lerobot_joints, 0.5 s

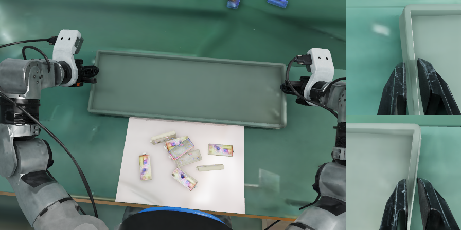R joints -66 -54 22 38 51 75 26, 389 -235 56, 48 30 -83, 16 -96 -25, 10. L joints -68 63 -26 32 -63 81 -17, 376 251 59, 50 -27 -83, -11 -96 25, 10. Camera 100 17 637, 30 3 -95, 11 -99 0
{"right_j1.pos": -66.1, "right_j2.pos": -54.0, "right_j3.pos": 22.4, "right_j4.pos": 38.0, "right_j5.pos": 50.8, "right_j6.pos": 75.3, "right_j7.pos": 26.0, "right_grip.pos": 13, "left_j1.pos": -68.1, "left_j2.pos": 63.4, "left_j3.pos": -25.7, "left_j4.pos": 31.8, "left_j5.pos": -62.7, "left_j6.pos": 80.6, "left_j7.pos": -16.7, "left_grip.pos": 13}

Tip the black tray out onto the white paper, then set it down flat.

{"right_j1.pos": -72.4, "right_j2.pos": -49.6, "right_j3.pos": 32.6, "right_j4.pos": 51.2, "right_j5.pos": 44.0, "right_j6.pos": 73.0, "right_j7.pos": 35.8, "right_grip.pos": 0, "left_j1.pos": -73.9, "left_j2.pos": 60.0, "left_j3.pos": -36.9, "left_j4.pos": 41.4, "left_j5.pos": -56.9, "left_j6.pos": 79.7, "left_j7.pos": -25.9, "left_grip.pos": 0}
